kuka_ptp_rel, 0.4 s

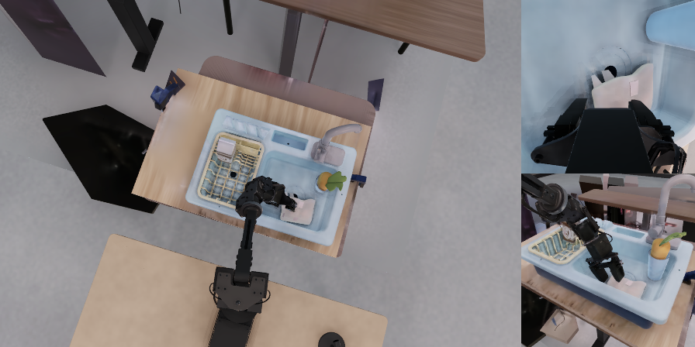R joints 9 6 32 -36 63 31, 269 -40 25, -1 -50 -86, -3 -86 50, 41. Camera 117 -14 1180, 18 5 -98, 28 -96 0

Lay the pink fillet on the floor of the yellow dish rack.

PTP_REL {A1 2.04, A2 5.16, A3 1.60, A4 -16.34, A5 5.04, A6 13.04}
GRIP(39.6)
